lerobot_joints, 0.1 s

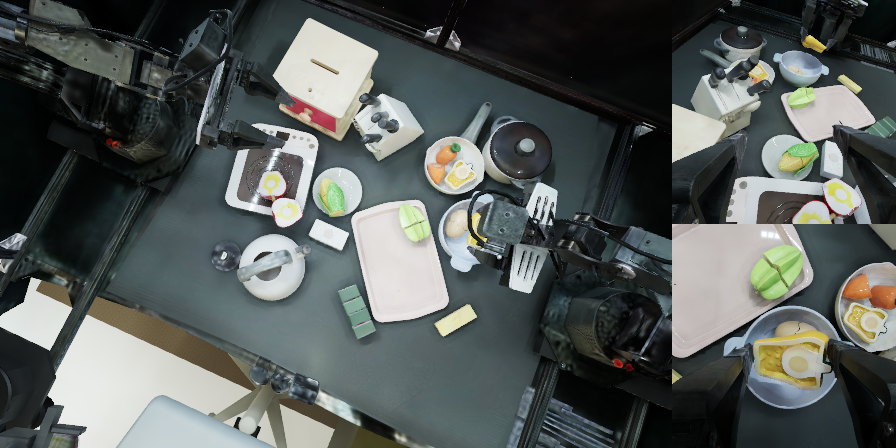R joints -13 -26 52 5 33 -24, 50 -176 127, 5 50 -87, 98 13 14, 56. L joints 17 -45 72 27 -11 -38, 66 173 205, 18 -94 -30, -94 -25 22, 66. Camera -120 8 721, 14 6 -99, 40 -92 0
{"right_j1.pos": -12.7, "right_j2.pos": -26.2, "right_j3.pos": 52.3, "right_j4.pos": 5.2, "right_j5.pos": 33.0, "right_j6.pos": -24.0, "right_grip.pos": 84, "left_j1.pos": 16.9, "left_j2.pos": -44.6, "left_j3.pos": 71.6, "left_j4.pos": 27.0, "left_j5.pos": -11.1, "left_j6.pos": -38.1, "left_grip.pos": 99}

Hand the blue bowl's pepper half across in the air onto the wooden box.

{"right_j1.pos": -10.3, "right_j2.pos": -28.4, "right_j3.pos": 55.5, "right_j4.pos": 8.8, "right_j5.pos": 22.3, "right_j6.pos": -30.6, "right_grip.pos": 80, "left_j1.pos": 16.9, "left_j2.pos": -44.6, "left_j3.pos": 71.6, "left_j4.pos": 27.0, "left_j5.pos": -11.1, "left_j6.pos": -38.1, "left_grip.pos": 99}
